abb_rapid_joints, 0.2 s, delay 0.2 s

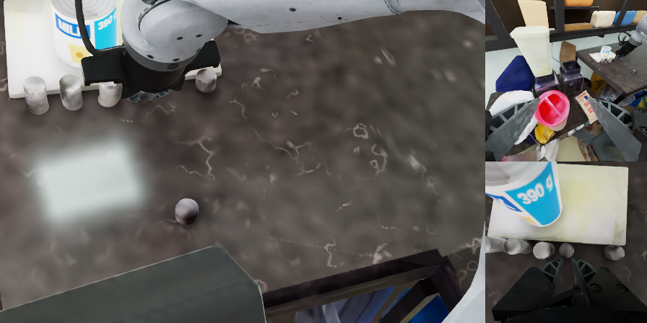R joints -165 54 137 -91 157 21 -44, 501 -178 20, 28 -3 -96, -9 -100 0, 13. L joints -2 54 5 -128 -62 25 -45, 255 393 204, 75 -33 -58, -40 -91 0, 83. Camera -3 6 692, 47 -32 -82, -38 -92 13
T_ROB_R: MoveAbsJ [-164.8,53.9,137.5,-90.7,157.5,21.4,-44.5], vmax, fine, tool0;
T_ROB_R: g_MoveTo 12.7;
T_ROB_L: MoveAbsJ [-2.0,54.2,4.7,-128.0,-62.5,24.5,-45.4], vmax, fine, tool0;
T_ROB_L: g_MoveTo 82.6;

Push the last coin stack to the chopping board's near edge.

T_ROB_R: MoveAbsJ [-157.1,50.4,137.5,-98.5,161.1,22.4,-49.6], vmax, fine, tool0;
T_ROB_R: g_MoveTo 11.9;
